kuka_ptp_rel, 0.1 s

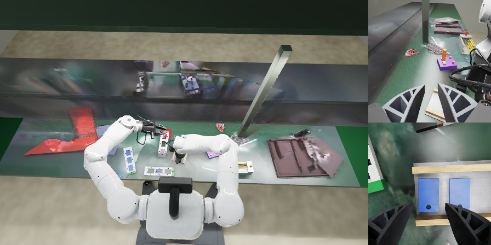R joints -3 -83 -42 -78 90 44 6, 391 9 51, 2 9 -100, 96 -27 0, 45. L joints 5 -45 26 -62 -78 -13 -59, 511 113 236, 10 -89 -45, -99 -14 6, 27. Camera -96 -41 1377, 51 2 -86, 3 -100 -1

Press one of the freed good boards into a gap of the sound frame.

R: PTP_REL {A1 0.00, A2 -0.02, A3 -0.08, A4 0.02, A5 -0.01, A6 0.01, A7 0.10}
R: GRIP(44.2)
L: GRIP(26.4)
